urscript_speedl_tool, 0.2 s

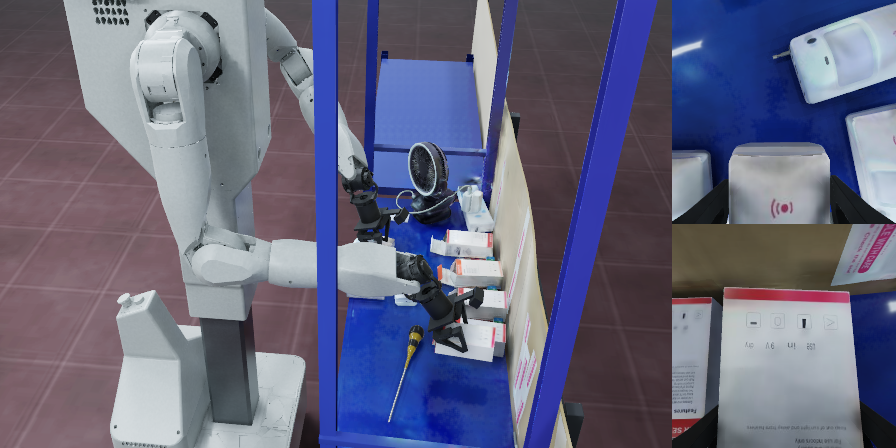R 294 1206 1295, 60 79 -14, -22 -1 -98, 69. L 123 1223 1681, 32 94 -12, -37 1 -93, 60. Base. Head 0 64. Camera 1314, 0 56 83, 100 0 0

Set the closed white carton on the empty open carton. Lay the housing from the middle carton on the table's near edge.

speedl(in_tool([0.000, 0.000, 0.000, 0.00, 0.00, 0.00]), a=5) # right
rq_move(67) # right
speedl(in_tool([0.006, 0.002, -0.008, -0.01, 0.01, 0.00]), a=5) # left
rq_move(201) # left
set_base([0.000, 0.000, 0.00])
set_head([0.00, 0.00])
